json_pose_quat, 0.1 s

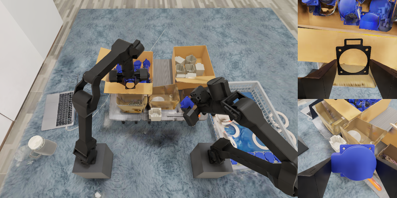R 169 -154 215, 47 54 -70, 75 -66 0, 59. L 333 115 160, 6 2 -100, 8 -100 -2, 50. Camera -197 15 822, 55 0 -84, 0 -100 0
{"right": {"position": [0.169, -0.154, 0.215], "rotation": [0.160, -0.841, -0.378, -0.353], "gripper": 0.059}, "left": {"position": [0.333, 0.115, 0.160], "rotation": [0.009, -0.999, -0.040, -0.030], "gripper": 0.050}}

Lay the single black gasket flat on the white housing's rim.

{"right": {"rotation": [0.160, -0.841, -0.378, -0.352], "gripper": 0.048}, "left": {"position": [0.325, 0.107, 0.162], "rotation": [0.002, -0.996, -0.083, -0.028], "gripper": 0.046}}
